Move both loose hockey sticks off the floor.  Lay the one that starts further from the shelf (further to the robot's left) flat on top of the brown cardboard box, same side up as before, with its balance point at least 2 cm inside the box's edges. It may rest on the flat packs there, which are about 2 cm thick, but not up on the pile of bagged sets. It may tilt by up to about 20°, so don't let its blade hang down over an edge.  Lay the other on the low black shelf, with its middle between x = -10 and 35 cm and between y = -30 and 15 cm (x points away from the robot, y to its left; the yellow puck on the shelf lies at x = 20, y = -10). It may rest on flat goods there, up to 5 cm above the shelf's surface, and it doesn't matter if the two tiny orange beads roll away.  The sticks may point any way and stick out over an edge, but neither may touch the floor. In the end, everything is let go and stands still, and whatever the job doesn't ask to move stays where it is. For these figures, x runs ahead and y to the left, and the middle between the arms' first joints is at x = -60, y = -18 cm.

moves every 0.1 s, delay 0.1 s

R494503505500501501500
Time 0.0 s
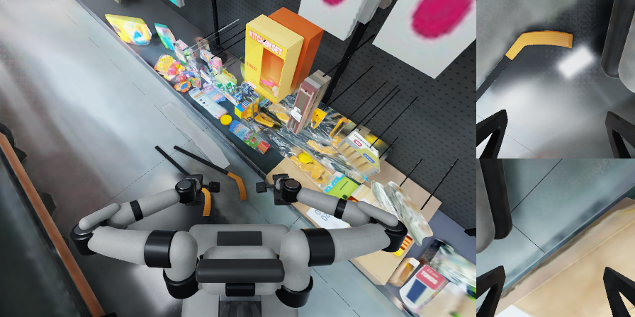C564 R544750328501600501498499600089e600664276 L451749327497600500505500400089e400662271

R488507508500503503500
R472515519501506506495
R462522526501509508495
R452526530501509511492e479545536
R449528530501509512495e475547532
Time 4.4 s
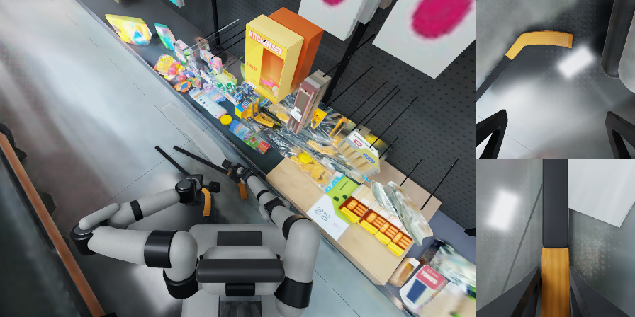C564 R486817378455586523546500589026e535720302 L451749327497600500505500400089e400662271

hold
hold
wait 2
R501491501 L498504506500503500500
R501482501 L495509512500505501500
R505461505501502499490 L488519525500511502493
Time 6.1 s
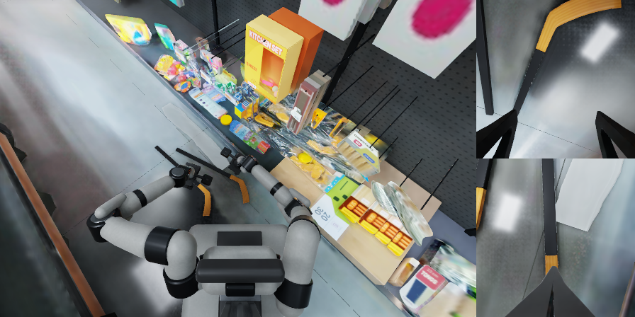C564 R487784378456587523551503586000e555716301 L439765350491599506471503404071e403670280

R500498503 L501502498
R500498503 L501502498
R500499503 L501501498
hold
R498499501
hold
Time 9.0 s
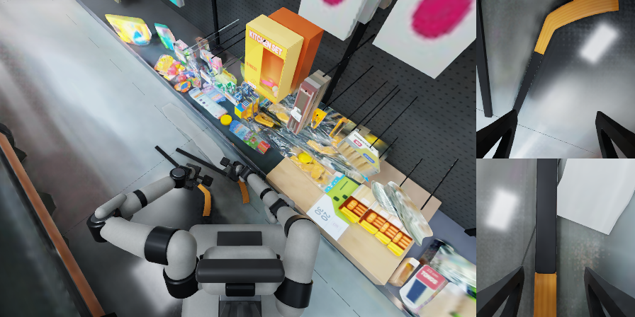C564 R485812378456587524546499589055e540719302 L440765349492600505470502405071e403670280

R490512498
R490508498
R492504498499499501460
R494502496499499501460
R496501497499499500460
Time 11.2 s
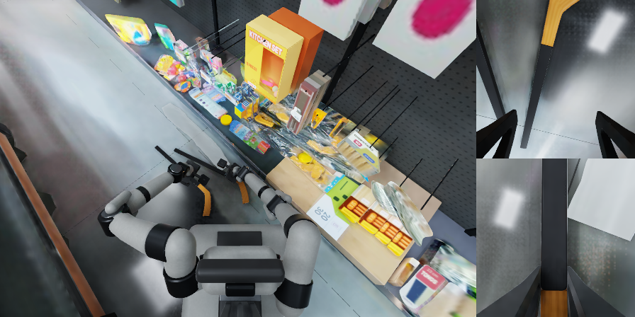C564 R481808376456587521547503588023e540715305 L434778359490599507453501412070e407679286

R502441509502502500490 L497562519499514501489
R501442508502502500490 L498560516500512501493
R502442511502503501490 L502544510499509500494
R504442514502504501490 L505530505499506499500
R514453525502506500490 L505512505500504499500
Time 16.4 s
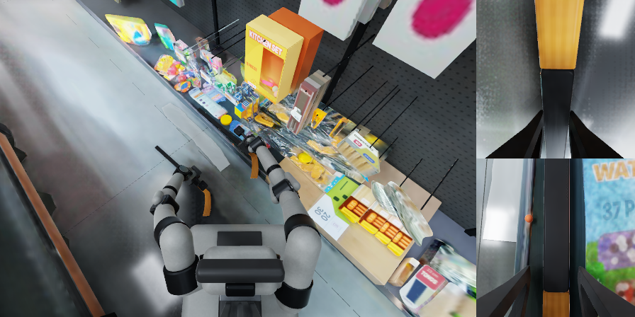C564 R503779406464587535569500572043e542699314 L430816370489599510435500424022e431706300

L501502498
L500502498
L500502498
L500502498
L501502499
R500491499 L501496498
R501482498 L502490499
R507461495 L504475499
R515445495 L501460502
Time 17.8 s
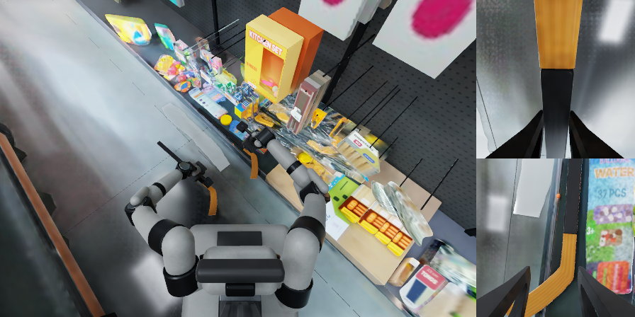C564 R510751390468591527564500577043e567692309 L442792366492599508434500424022e416690294

R543500438491495487500 L517438504502500502490
R542498437491495487500 L520439503
R542496438491495487500 L522440502
R543496439492496488500e532466474 L528444501
R543496440492497489500e530462471 L534448500502501502490
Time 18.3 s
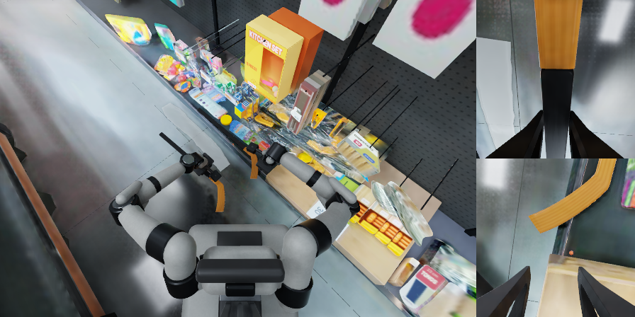C564 R529750359485598510556500583043e586684297 L454765364491599508435500424022e412676293

R547494444495498490500 L542456498
R547493445496499492500 L548461497
R548498442496501494500 L555470495
R549499443496503495500e519453449 L558476495501503500490
R551500444497504497500e513448443 L560485494
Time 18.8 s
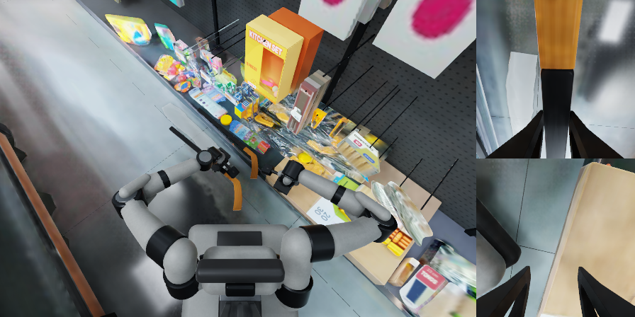C564 R549748332497600502553500585043e599667279 L476749362490599509435500424022e418671298

R553496448499505497500 L561490493
R553493453501506498500 L561494493
R550499444499507499500 L561494494e544499522
R549499442499507499500 L559495495e548496520
R547498442499508499500 L562493495
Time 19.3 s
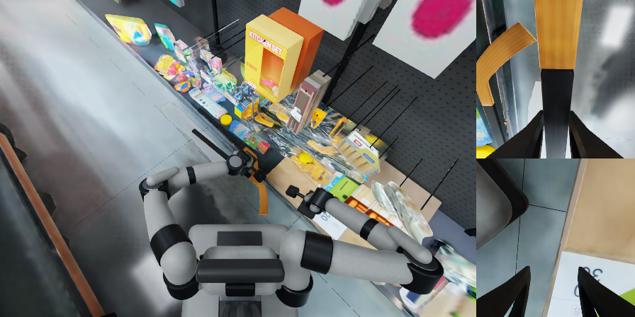C564 R573748308499600502559499581043e600645250 L505748357490599507434499425022e434675308

R544498440499509499500 L564492495502502500490
R542499440499509499500e468481440 L562494493
R540499438499510499500e466488442 L562497492e557497506
R542495447502510498500 L562497490e558494502
R540494449502510498500 L562498491502502500490
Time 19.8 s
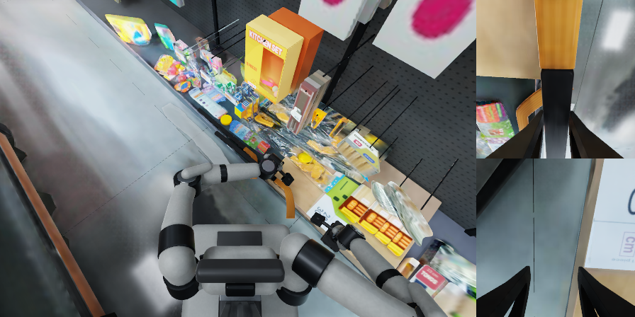C564 R594748279499600500568500573043e587633224 L534749353489599507434498425022e460677314

R534499439499511500500 L564496494503502499490
R525499455499508500500 L558505492
R516500469499506500500 L553512490
R505500487e494502491 L544518491e549505481
R500501493e496503492 L540520492e545505479
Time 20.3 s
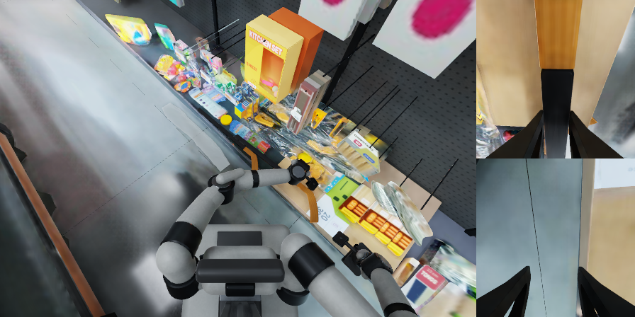C564 R608747261501600501576499565043e576629213 L560753350489599509434499425022e486679310

R500500497 L525516494
R501500496 L513513496
R500501495 L504507500
R500501496 L500505503
R500500496 L500501503
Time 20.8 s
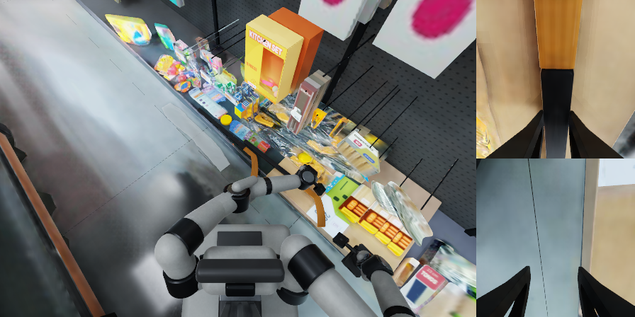C564 R607747260500600501576499565043e576630211 L568761348490599508433499426022e497682304

R501500498 L500499504
L501498503
L501498502
L501498503
L501498503
L501498502
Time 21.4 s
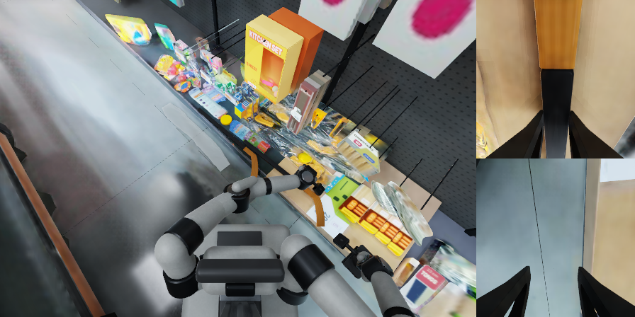C564 R608747259500600501577499564043e575630211 L568761348490599509433500426022e497682304

L500498502
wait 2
L500499500500501500523
L500499500500501500523
L500499501500500500520
hold
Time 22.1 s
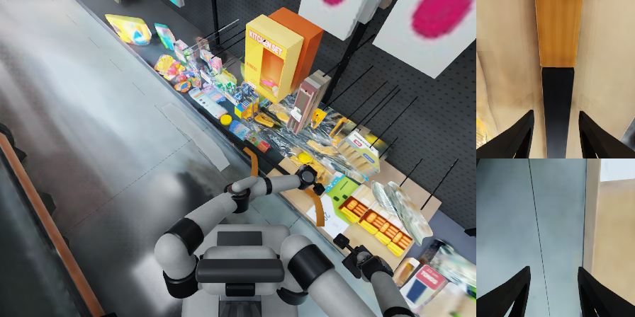C564 R608747259500600501577499564043e575630211 L568761348490599509432500427042e497682304

hold
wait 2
L500493500
L500486500
L496471497
L491461494
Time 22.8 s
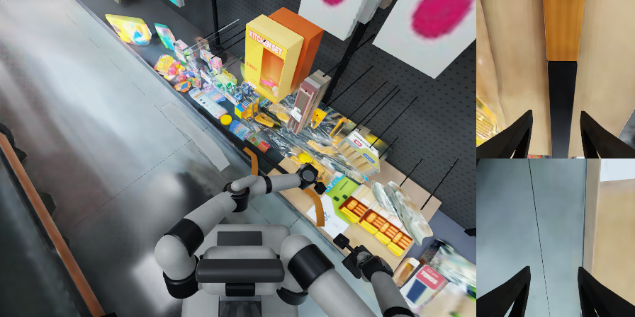C564 R608747259500600501577499564043e575630211 L569757348491599510431501427043e495680305

L479462489
L469469483
L469483486
L475491493500498502500
L486498496e493487501
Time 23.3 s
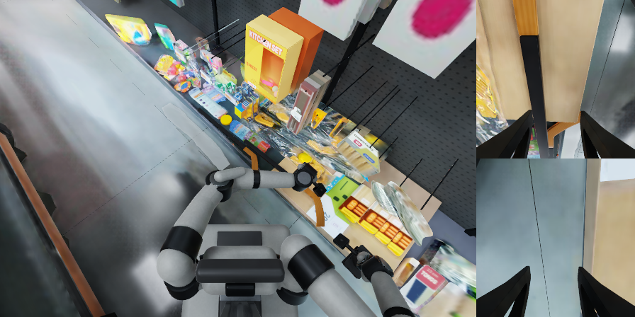C564 R608747259500600501577499564043e575630211 L561741341492599511431502428043e483672311

L493501498e500490499
L498500502
hold
hold
hold
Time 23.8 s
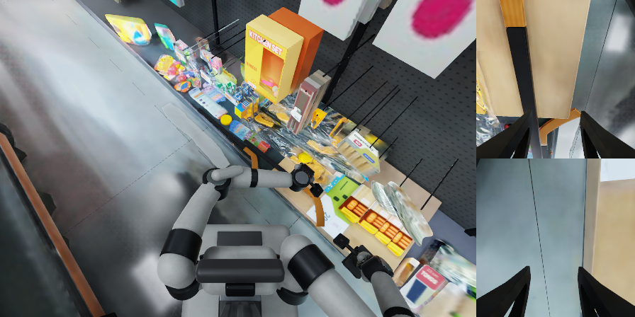C564 R608747259500600501577499564043e575630211 L558741340491599509432500427043e481669311

hold
hold
hold
hold
hold
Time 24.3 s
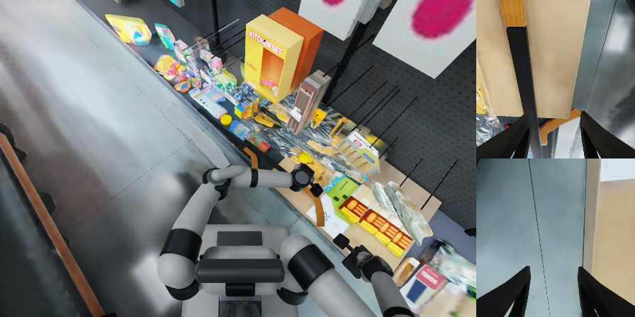C564 R608747259500600501577499564043e575630211 L558741340491599509432500427043e481669311

hold
hold
hold
hold
hold
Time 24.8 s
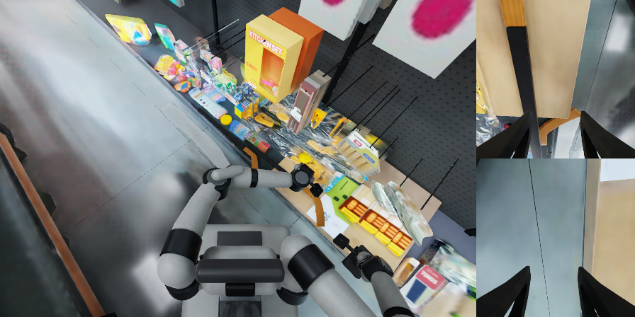C564 R608747259500600501577499564043e575630211 L558741340490599509432500427043e481669311

done
